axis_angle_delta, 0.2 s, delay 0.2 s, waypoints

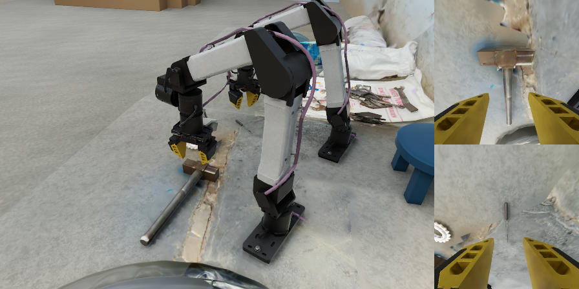R 340 -171 88, -1 1 -100, -44 -90 -1, 44. L 266 208 98, 0 -1 -100, -98 -19 0, 59. Camera -194 741 583, 49 -69 -54, -81 -58 0

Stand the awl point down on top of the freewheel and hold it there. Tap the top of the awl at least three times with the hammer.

right position: 0.0 -0.1 -0.1; rotation: -0.26 -0.88 -0.39 0.4; gripper: 4.6
left position: 0.1 0.1 -0.2; rotation: 0.45 0.89 -0.06 1.2; gripper: 6.0
